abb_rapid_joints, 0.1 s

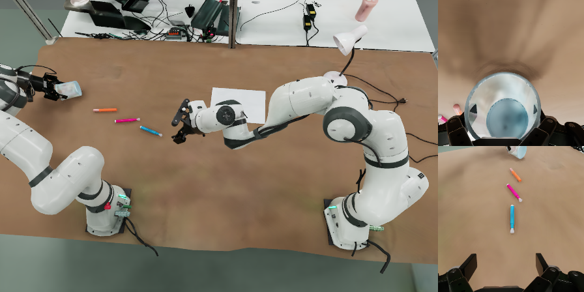R joints 35 44 35 -95 -68 167 45, 300 230 170, 22 62 -75, 94 -33 0, 88. L joints 57 53 -17 -78 -26 109 -53, 567 887 48, 25 -63 -74, 93 38 -1, 86. Camera -224 12 1169, 41 3 -91, 5 -100 -1
T_ROB_R: MoveAbsJ [35.2,44.5,34.5,-94.9,-67.7,166.9,45.0], vmax, fine, tool0;
T_ROB_R: g_MoveTo 87.6;
T_ROB_L: MoveAbsJ [56.7,53.2,-16.8,-78.4,-26.1,108.8,-53.5], vmax, fine, tool0;
T_ROB_L: g_MoveTo 85.6;

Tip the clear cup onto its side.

T_ROB_R: g_MoveTo 87.8;
T_ROB_L: MoveAbsJ [56.3,54.6,-16.9,-76.7,-26.2,107.8,-53.4], vmax, fine, tool0;
T_ROB_L: g_MoveTo 72.8;
